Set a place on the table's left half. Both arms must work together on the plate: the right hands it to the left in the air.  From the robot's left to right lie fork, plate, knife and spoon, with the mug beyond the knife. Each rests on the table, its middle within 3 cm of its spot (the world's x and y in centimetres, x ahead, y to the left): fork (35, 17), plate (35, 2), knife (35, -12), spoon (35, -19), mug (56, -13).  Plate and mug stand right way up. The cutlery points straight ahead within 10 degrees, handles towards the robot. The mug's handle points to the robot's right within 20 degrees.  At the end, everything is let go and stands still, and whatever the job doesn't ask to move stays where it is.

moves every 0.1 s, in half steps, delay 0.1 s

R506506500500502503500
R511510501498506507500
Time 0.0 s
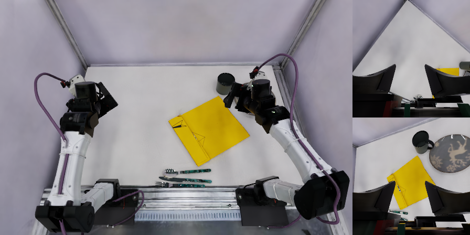C559 R560682382479560577594534498089 L424674367471559575584479549090

R524520503499512514494
R535522506500518521494
R546526507503524530489
R549520510505528536493
R552516513509530543489
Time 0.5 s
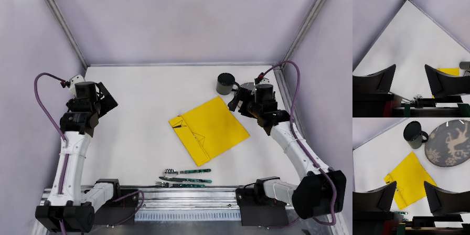C559 R567692381482564575591540487080 L424674367471559575584479549090

R553514517511532544493
R553518517510532547488
R553518520512532546492
R551516521512532546488
R553518522512532546493
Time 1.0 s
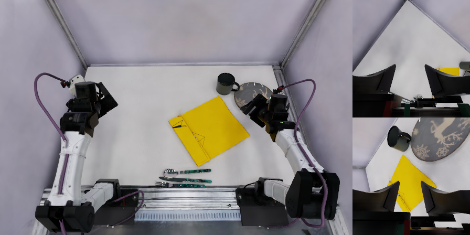C559 R580702380485562577574559467064 L424674367471559575584479549090

R553524522509530546488
R554530521509530546493
R556532520508530544488
R556530520509532546493
R557526521509532543488
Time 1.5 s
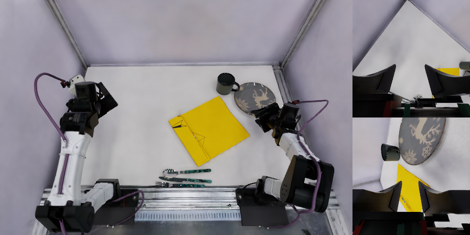C559 R592713379488559579547574452047 L424674367471559575584479549090

R554524521511530542493
R539510519511522530495
R533504519511518527493
R530500519512516522493
R533504516509516522495
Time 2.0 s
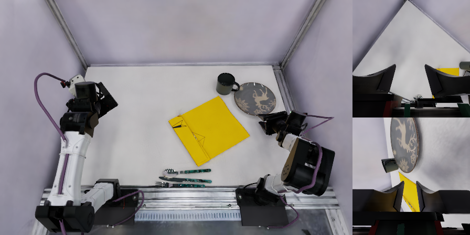C559 R601722380490557581521581446034 L424674367471559575584479549090

R529508511506514519500
R518500508506508513500
R515496508508506512500
R515498508507506510500
R517502507505508512500
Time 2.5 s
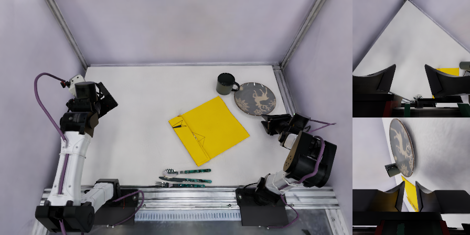C559 R605724381491556583510583445032 L424674367471559575584479549090

R518506505504508510500
R517504507505508512500
R517502507505508509500
R512500505504506507500
R507496505504504504500
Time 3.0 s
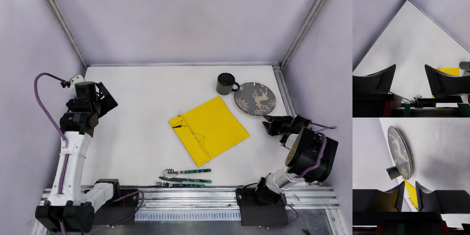C559 R607727381491555583503583445032 L424674367471559575584479549090

R506494503506502503500
R506494503
R506494503
R506494503
R503496503
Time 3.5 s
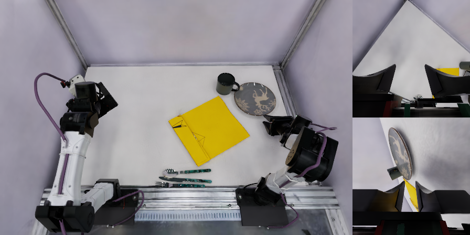C559 R607727381492555583502584445032 L424674367471559575584479549090

hold
hold
hold
hold
hold
